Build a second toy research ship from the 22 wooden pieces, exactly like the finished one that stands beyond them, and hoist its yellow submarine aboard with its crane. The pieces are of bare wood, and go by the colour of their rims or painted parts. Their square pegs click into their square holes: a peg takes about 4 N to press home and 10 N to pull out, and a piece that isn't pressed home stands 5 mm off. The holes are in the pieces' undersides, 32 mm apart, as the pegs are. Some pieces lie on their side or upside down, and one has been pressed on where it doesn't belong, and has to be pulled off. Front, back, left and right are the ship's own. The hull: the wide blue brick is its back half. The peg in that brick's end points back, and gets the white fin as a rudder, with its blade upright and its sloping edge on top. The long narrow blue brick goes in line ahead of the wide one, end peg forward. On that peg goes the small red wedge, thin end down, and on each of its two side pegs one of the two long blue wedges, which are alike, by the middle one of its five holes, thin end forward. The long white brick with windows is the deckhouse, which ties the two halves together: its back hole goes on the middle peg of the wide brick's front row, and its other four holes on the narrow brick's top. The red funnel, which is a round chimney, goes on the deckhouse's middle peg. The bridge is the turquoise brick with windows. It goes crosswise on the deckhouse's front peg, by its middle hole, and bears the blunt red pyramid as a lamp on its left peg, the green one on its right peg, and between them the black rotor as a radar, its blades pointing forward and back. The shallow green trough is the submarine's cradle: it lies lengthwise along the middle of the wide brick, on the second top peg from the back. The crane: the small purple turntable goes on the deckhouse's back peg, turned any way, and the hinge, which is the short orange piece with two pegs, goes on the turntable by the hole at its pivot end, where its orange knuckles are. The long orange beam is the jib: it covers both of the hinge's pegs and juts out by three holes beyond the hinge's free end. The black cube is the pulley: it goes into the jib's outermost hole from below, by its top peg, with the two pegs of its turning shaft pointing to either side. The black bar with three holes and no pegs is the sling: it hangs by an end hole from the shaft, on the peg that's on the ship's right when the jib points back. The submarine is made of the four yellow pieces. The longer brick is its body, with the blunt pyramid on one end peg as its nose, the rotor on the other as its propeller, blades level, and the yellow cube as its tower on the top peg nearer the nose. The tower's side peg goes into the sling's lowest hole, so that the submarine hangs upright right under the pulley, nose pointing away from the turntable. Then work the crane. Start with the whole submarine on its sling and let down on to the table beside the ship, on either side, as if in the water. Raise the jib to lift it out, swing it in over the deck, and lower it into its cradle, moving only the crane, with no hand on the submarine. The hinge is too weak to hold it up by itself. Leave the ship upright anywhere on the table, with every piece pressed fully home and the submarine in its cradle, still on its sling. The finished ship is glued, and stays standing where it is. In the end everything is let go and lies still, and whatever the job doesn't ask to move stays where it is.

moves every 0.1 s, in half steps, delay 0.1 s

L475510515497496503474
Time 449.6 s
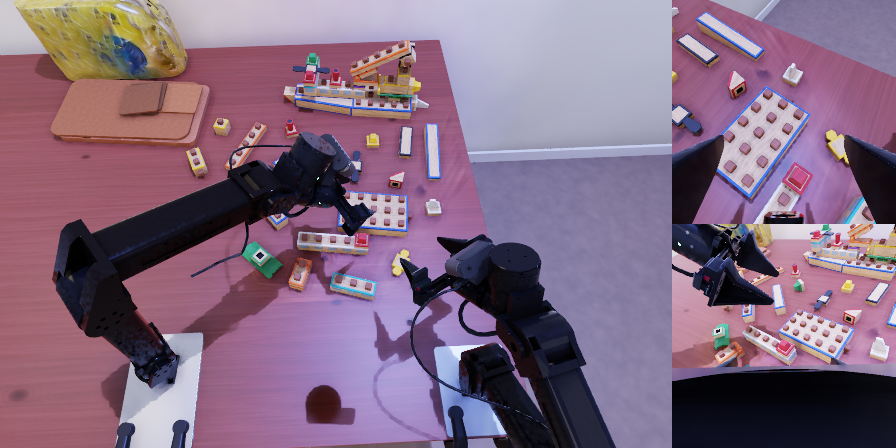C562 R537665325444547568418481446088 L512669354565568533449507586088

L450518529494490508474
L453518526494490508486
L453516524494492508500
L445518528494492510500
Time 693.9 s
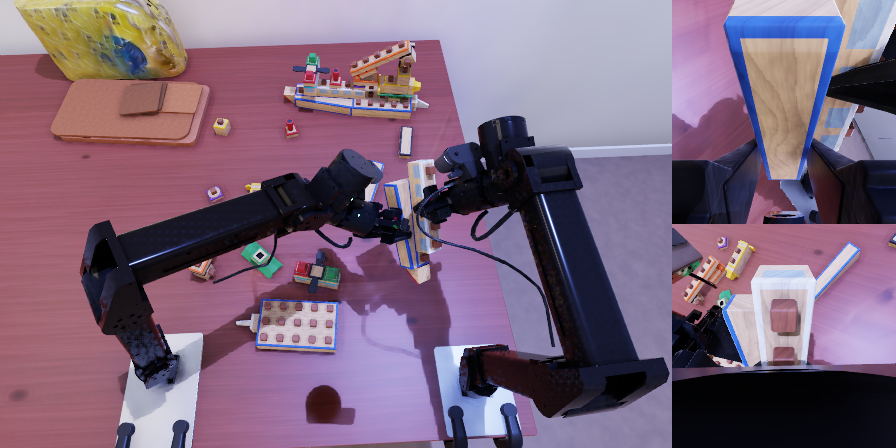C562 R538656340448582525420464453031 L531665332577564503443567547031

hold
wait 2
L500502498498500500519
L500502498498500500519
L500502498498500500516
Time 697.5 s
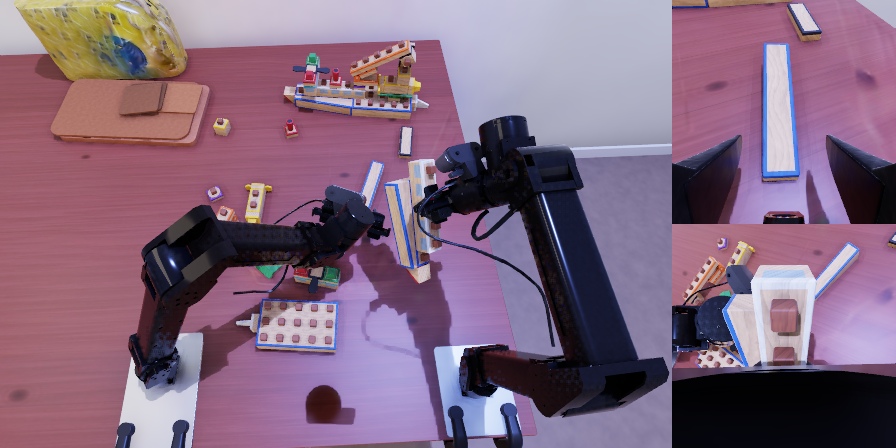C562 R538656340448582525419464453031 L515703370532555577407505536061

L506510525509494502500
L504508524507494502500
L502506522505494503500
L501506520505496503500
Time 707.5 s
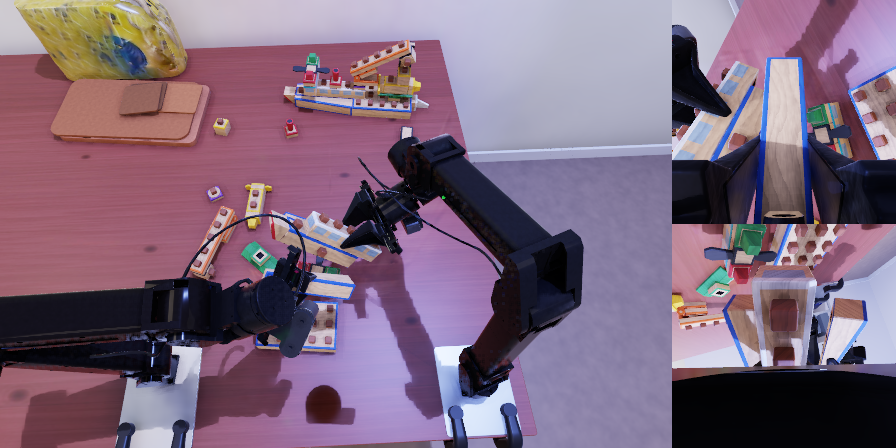C562 R501665328419545463475530592031 L492664310552570549542429557031

L522480507508524515490
L517484508508522515490
L517486510508522515490
L515486511505520513490
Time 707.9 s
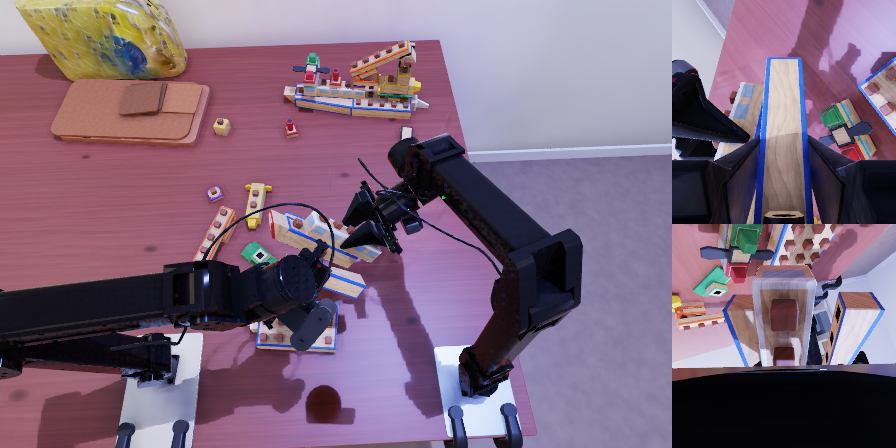C562 R501665328419545462475531592031 L497662312550574546558432546031

L505490511504514507490
L497492511500508502490
L495494512
L497496511
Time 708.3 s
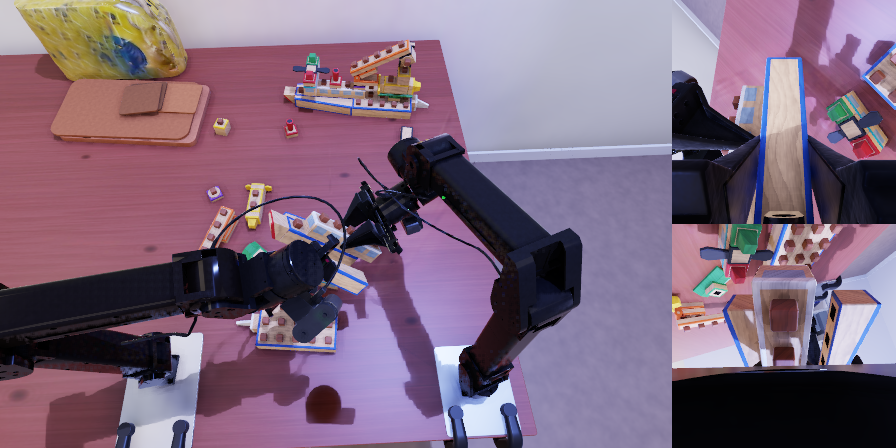C562 R501665328419545462475531592031 L497662315549575544563435541031

L497496513501504498490
L497496511
L497494505
L500492500
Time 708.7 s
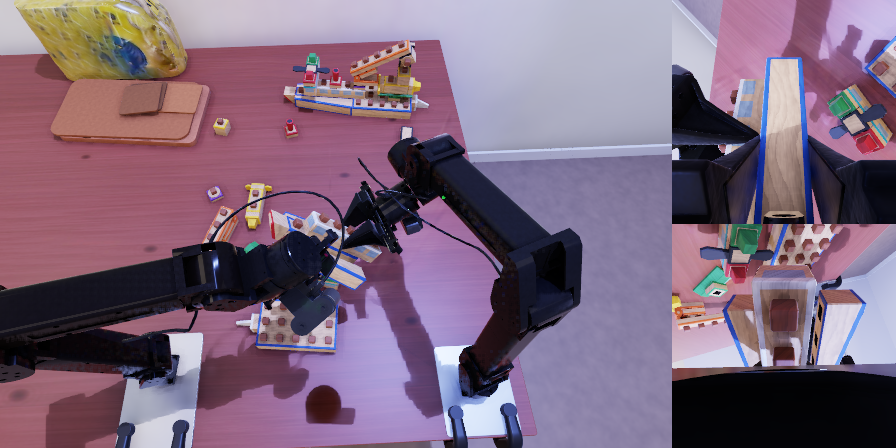C562 R501665328419545462474531592031 L496663317549575544564435540031

L500490498
L500490498
L500490498
L500490498
L500492500
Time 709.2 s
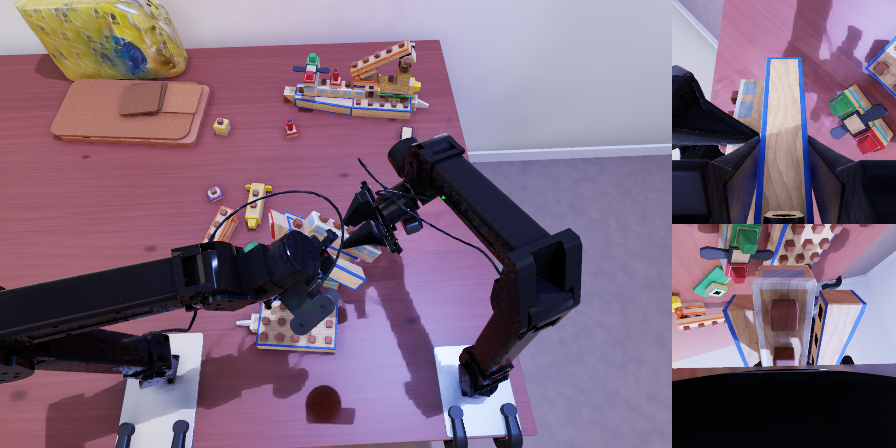C562 R501665328419545462474531592031 L496662317550575543564434540031

L500494500
hold
hold
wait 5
L499502502
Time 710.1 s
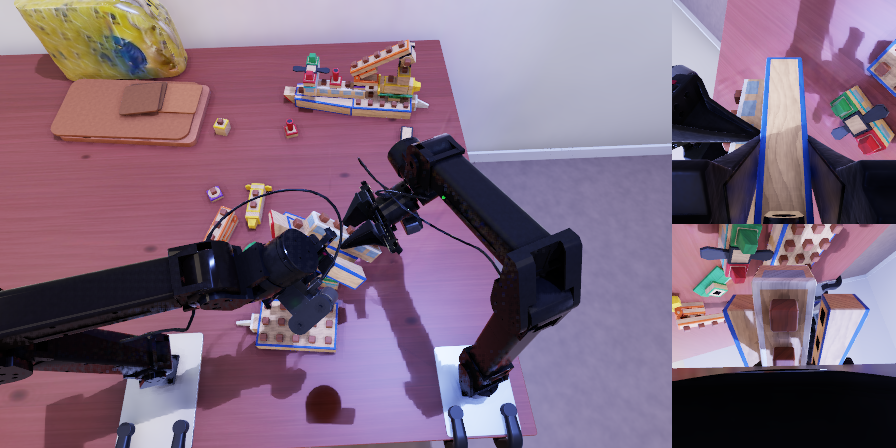C562 R501665328419545462474531592031 L496662317551575543563434540031

L497502505498500499490
L496504507
L496506507
L496508507
L496510507
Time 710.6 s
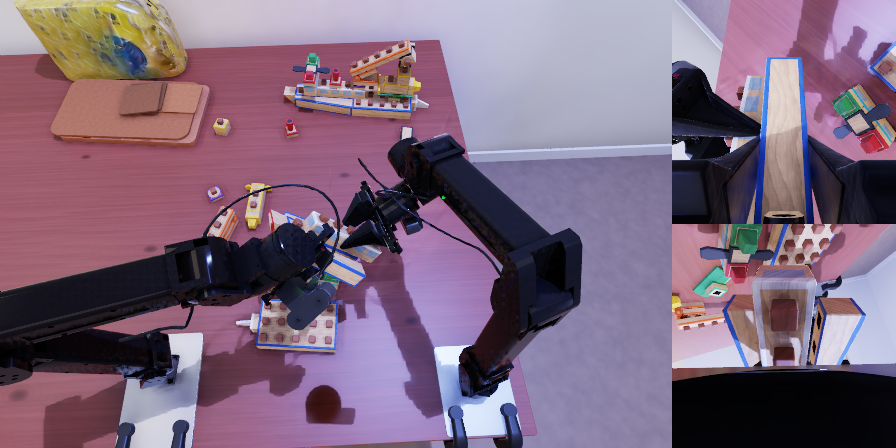C562 R501665328419545462474531592031 L496661318552574543562433541031

L496510507
L498510507
R501500498 L495510512501498504490
R501498496 L492508518501496506490
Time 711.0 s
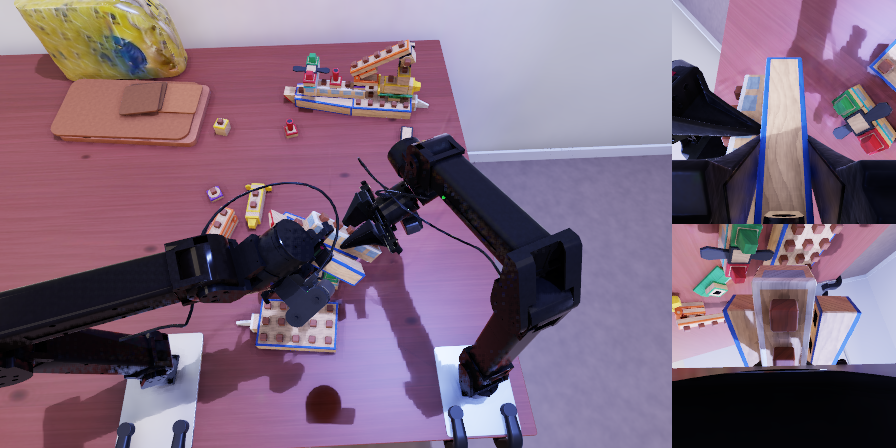C562 R501665328419544462474531592031 L496662319552575541563434541031

R502496491496500501490 L488512526504494507490
R500494485494498501490 L484512527506492507490
R501492481494498501490 L479512532508490508490
R500488477492498500490 L474514537509486510490
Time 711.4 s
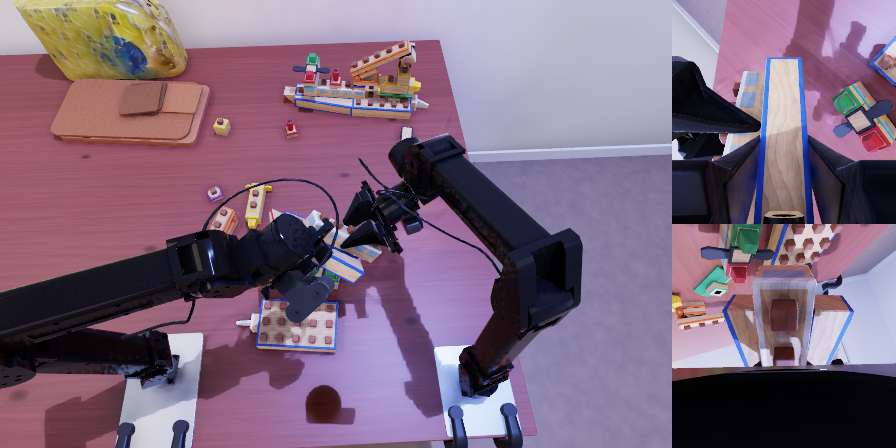C562 R501665328418544463475531592031 L496663321552575541564434541031

R500488477492498500490 L476512535509486510490
R501490479492498502490 L477512533509486510490
R499492486496498501490 L481510523508488508490
R499494490 L485508520508490506490
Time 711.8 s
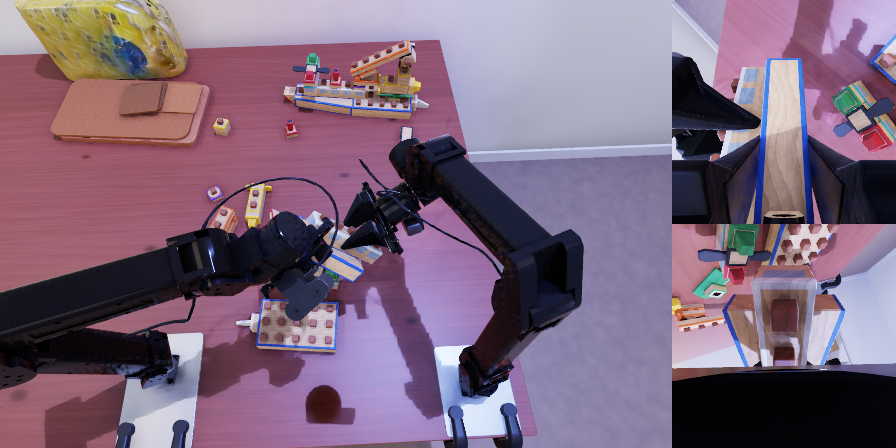C562 R502665328419544463476532591031 L496663321552575540564434541031

R498494492499498502490 L485506516506490507490
R499496494 L489504513505492505490
R498498499500498502490 L491504506503494505490
R499500502502500501490 L495502503503496503490
R499500504 L496502501
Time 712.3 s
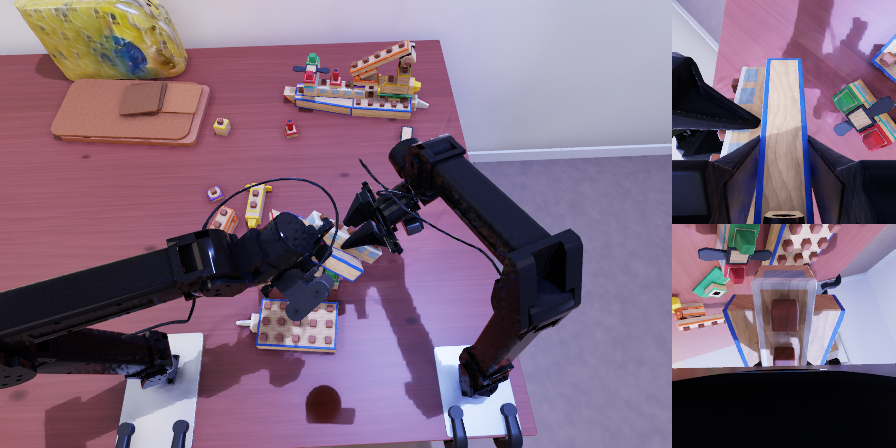C562 R501665328418544462475531592031 L495663321551575541564434540031

L496502501
hold
hold
hold
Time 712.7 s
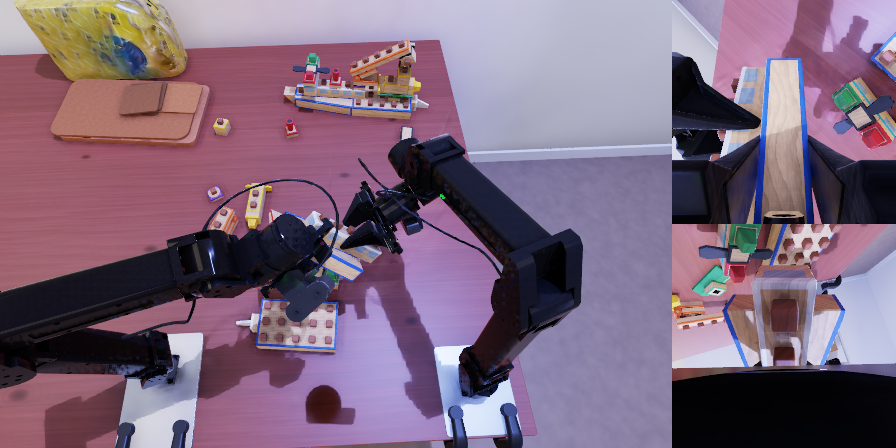C562 R501665328418544462474531592031 L495663321551575542564434540031

hold
hold
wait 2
L498502500500498500519
L500502500500500500519
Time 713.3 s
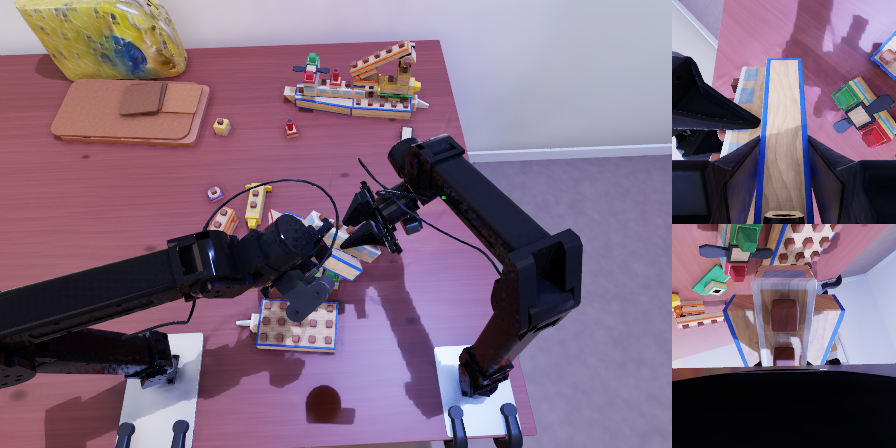C562 R501665328418544462474531592031 L495663321550575543564434541033

L500502500498500500516
hold
hold
hold
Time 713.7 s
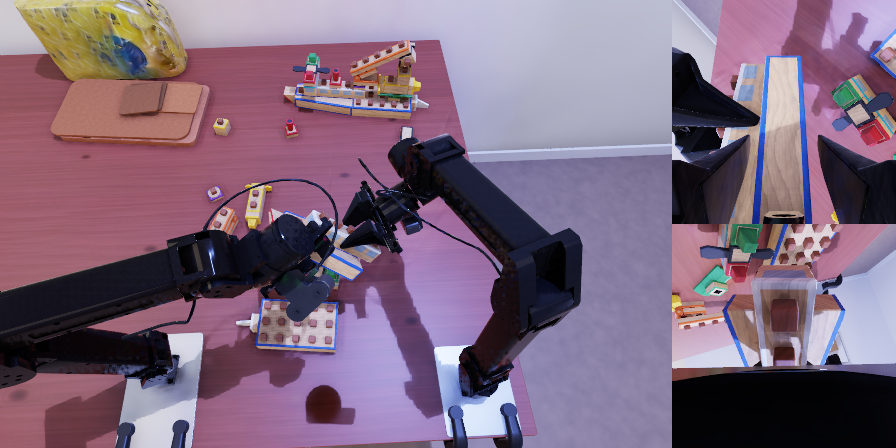C562 R501665328418544463475531592031 L495663321550575543563435541049

hold
L489480488
L474460478502502500500
L456446482503502505500
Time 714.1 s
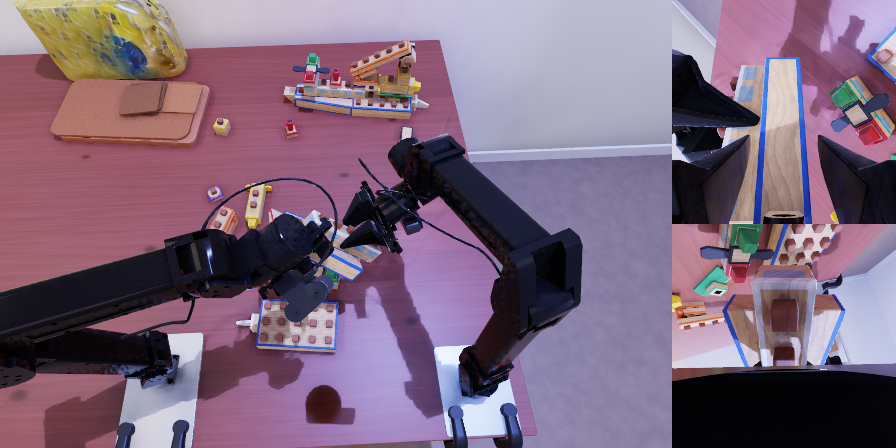C562 R501665328418544463475531592031 L493659319551575542564434540049

L447446493505500511500
L454464499505500513500
L460486529506500515500
L463500557506500517500
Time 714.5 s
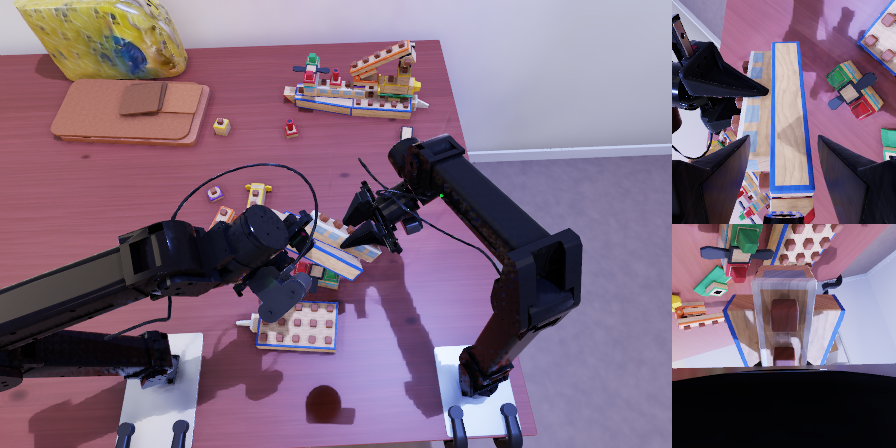C562 R501665328418544463475531592031 L485651320546577544567437539049

L463502567507502519500
L479502538503504514500
L481502538503504512500
L474502552503504514500
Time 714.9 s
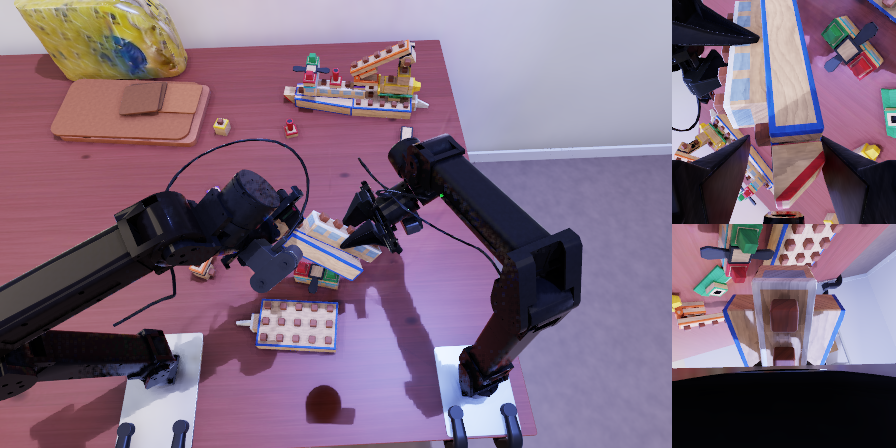C562 R501665328418544463475531592031 L480651331540579546572442538049

L468502568506502517500
L480502542505504511500
L479502540505504511512
L476500553505504513512
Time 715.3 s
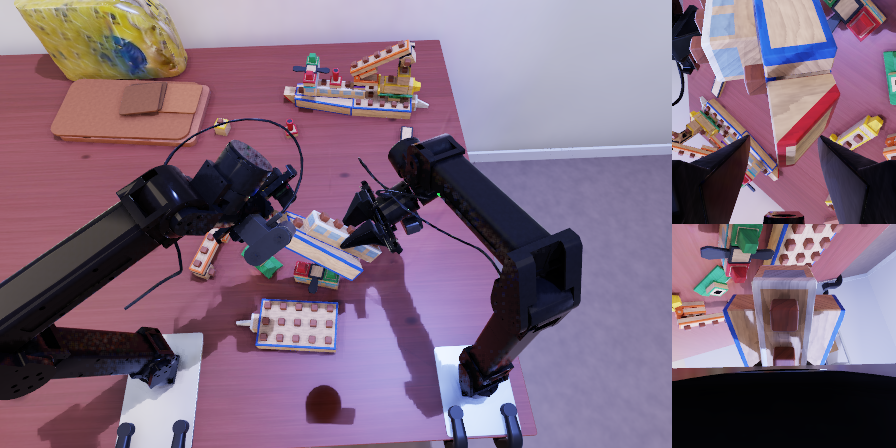C562 R501665328418544463475531592031 L475651341534581549576446536055

L468502568506502517507
L479502540503504512500
R505502497506496499490 L481504540503504512500
R509504494512494499490 L476504553503504514500
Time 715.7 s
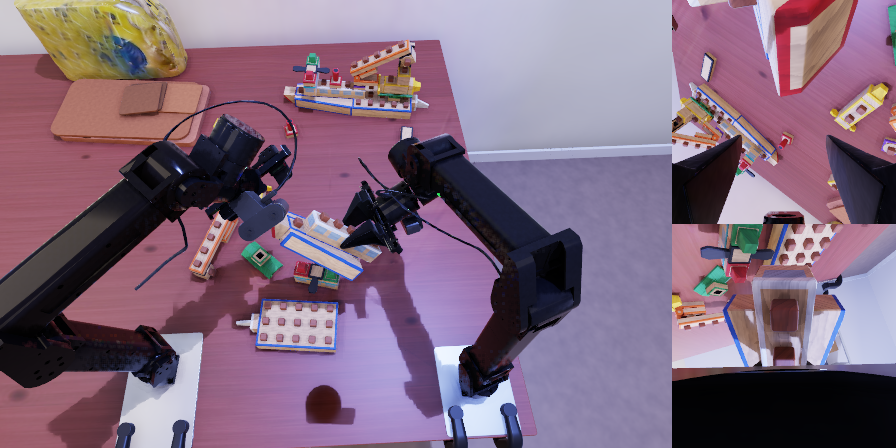C562 R501665328419544463474530592031 L471651351528581551580451535062

R511506493516492498490 L468506568504502517500
R507504496510494499490 L482504542505502511500
R513508495514492497490 L488512542505504513500
R516510492519490495490 L488520557506502515500
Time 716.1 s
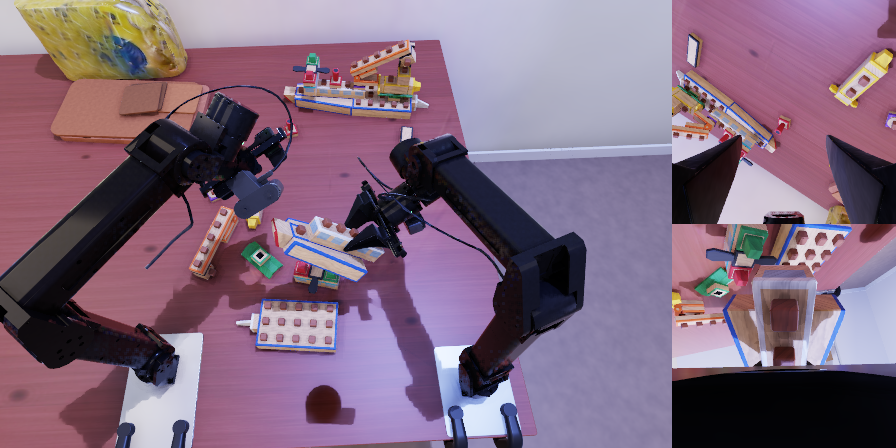C562 R503666327421549463470523593031 L467652362522582553584456533062

R520512491523486494490 L481526573507500519500
R515508494516490496490 L487516547505500513500
R515510492516490496490 L496522542505502513500
R516510492520488497490 L503534551504502516500
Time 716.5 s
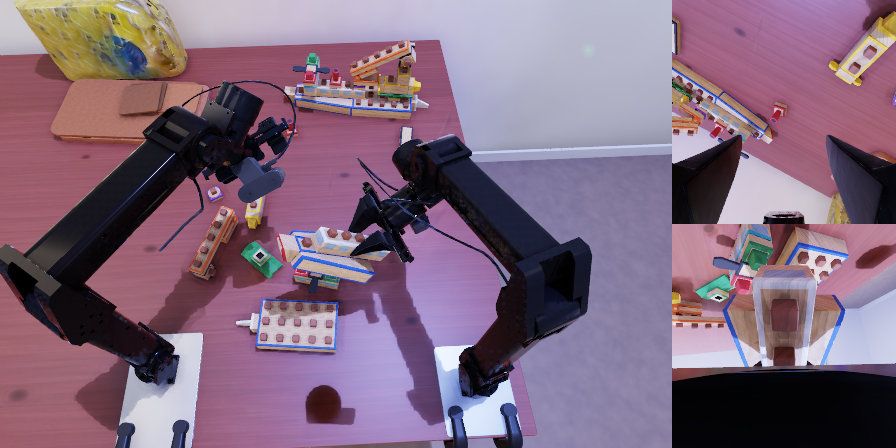C562 R506667325425555463464512592031 L465656372515582556587462532062

R520512489522484497490 L502546564505500519500
R515510494514488497490 L498530540505500513500
R515510494516488496490 L502528539505500511500
R516512492519486495490 L506540548505500513500
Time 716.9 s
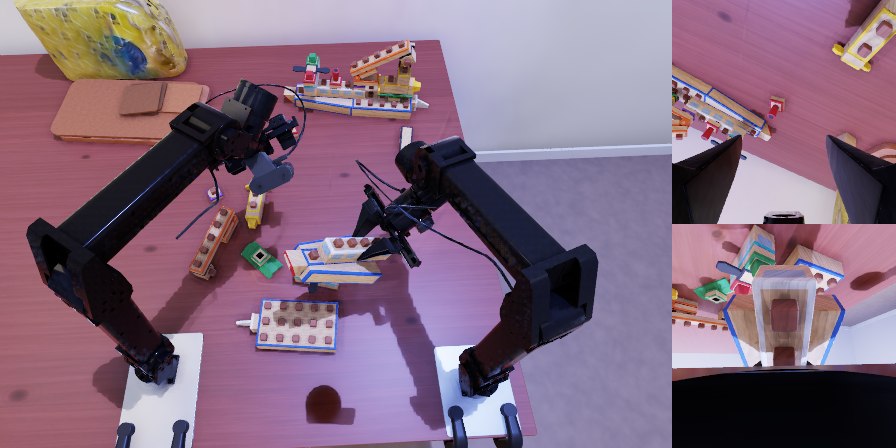C562 R508668324429560464456503590031 L466663381509581558590468531062

R520512489521482495490 L506556558504500517500
R515510492513488495490 L503534536505500513500
R515510492513486495490 L504530538505500513500
R516512490517482494490 L506538548506500515500
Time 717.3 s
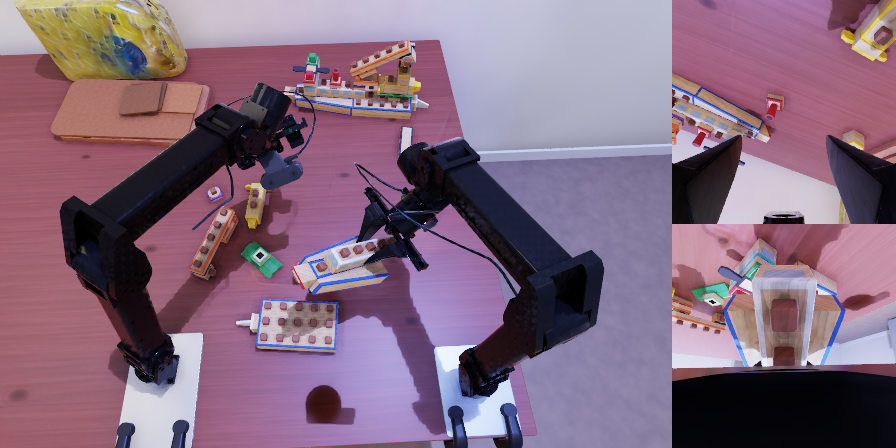C562 R511670322433566464449494586031 L467670390503580560592474530062

R520514489521480493490 L508556556504500517500
R515510492514486497490 L504538534503500514500
R515510492513484495490 L505532536505500513500
R518512491515482494490 L508538548506500515500
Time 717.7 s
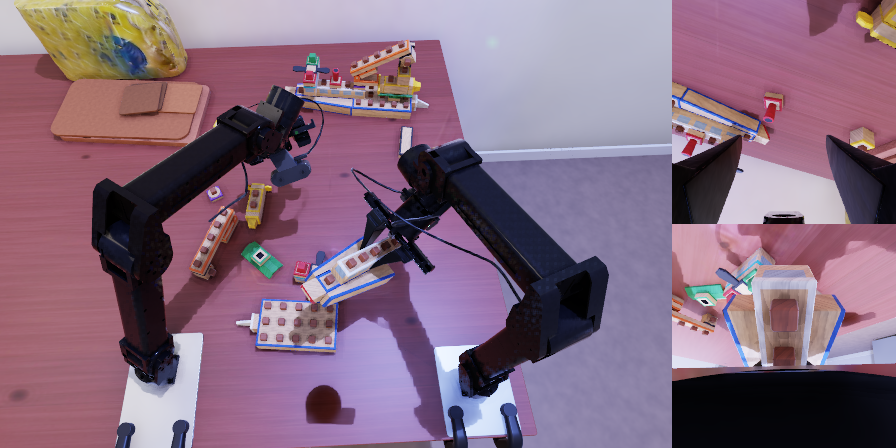C562 R514671321439571464440487579031 L469678398497578562593480530062

R522512490519478493490 L508554558504500517500
R515510492513484495490 L503538534501500514500
R515510492511484495490 L503534534503500514500
R518512491513480495490 L506540548506500517500
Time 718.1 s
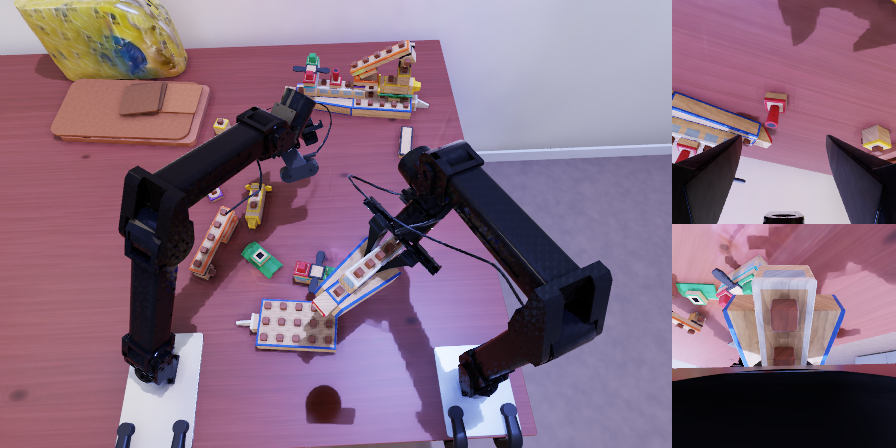C562 R516672319444575465431482570031 L470685406492576564595486529062

R522514488517476494490 L506558556505500519500
R516512492513484493490 L502542532501500514500
R515510492511482493490 L500536533503500514500
R516512492513478493490 L502542547504500517500
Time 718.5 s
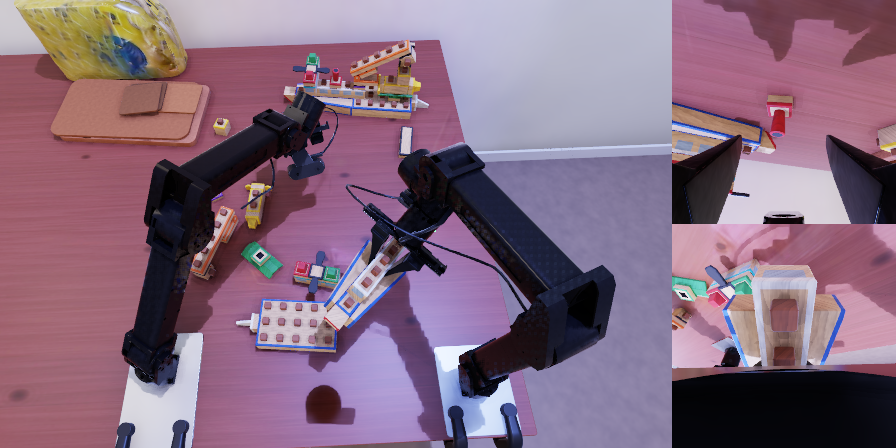C562 R519673317450579465423478560031 L472693415486573567596492528062

R518512491515474492490 L498556550503500520500
R520514489517468494490 L488558542500500515500
R519516487519464493490 L484548541500500508500
R519516485520460491490 L486530526
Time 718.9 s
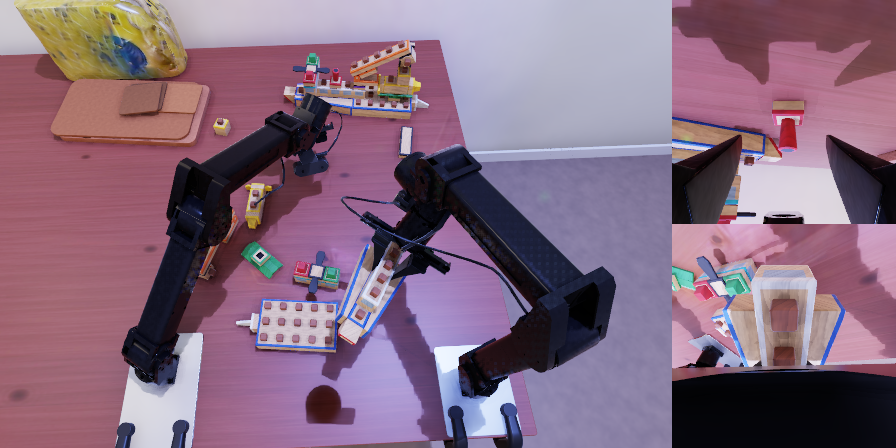C562 R521675315459584464413475543031 L472702424482571568596498528062

R517518487518458491490 L492518508
R515518488516458492490 L500510500
R514518488516456492490 L501510498
R512518489516456490490 L500512498
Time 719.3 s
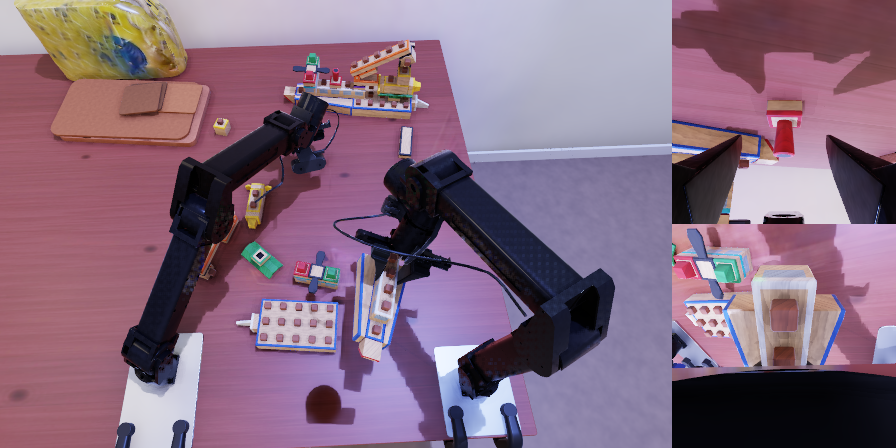C562 R522677312470589464405474515031 L471703426481571568596498529062

R512518489514456490490 L501512498
R510518489514456490490 L500510498
R508516490513456493490 L499506496
R508516492513456493490 L498502499
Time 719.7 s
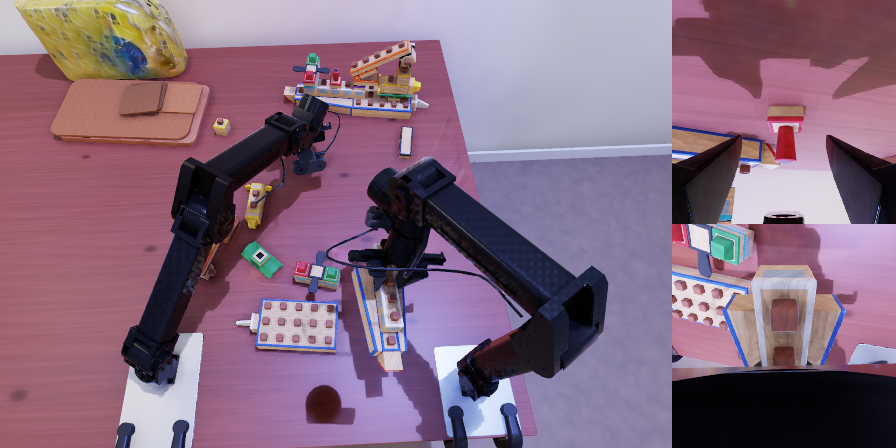C562 R522679309483592465404477486031 L471704425481571568596499528062

R506518492512456491490
R504518493512456491490
R502518493512456491490
R503516495513456493490
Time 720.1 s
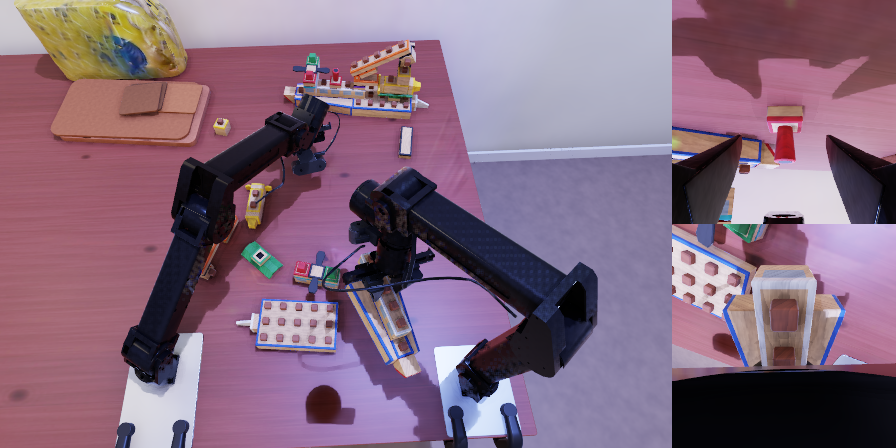C562 R521682307494594467411480459031 L471704425481571568596499528062

R501516496513454493490
R501516496512454491490
R500518498512454491490
R500516500513456493490
